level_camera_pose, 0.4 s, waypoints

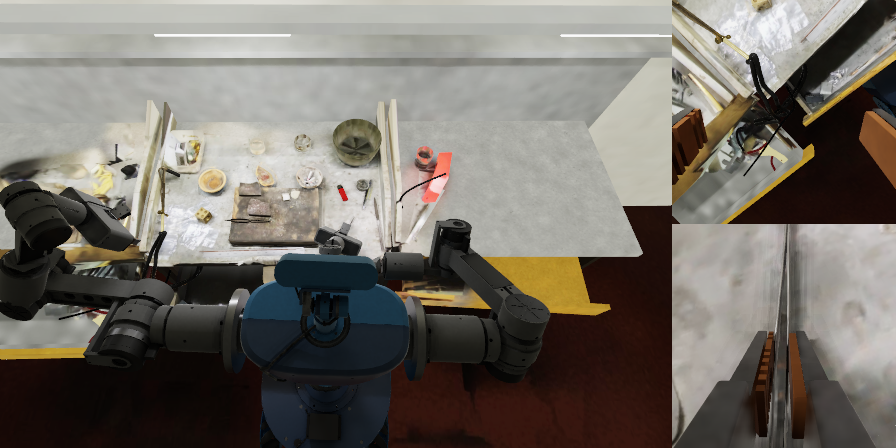R 43 1120 545, 14 84 53, 92 8 -38, 7. L -484 798 405, 3 96 29, 72 18 -67, 68. Camera 1140, 2 88 47, 100 -2 0
R511780386514584553592508462007 L379700351503596529572518433068

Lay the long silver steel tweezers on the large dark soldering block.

R511769386515583554592508462000
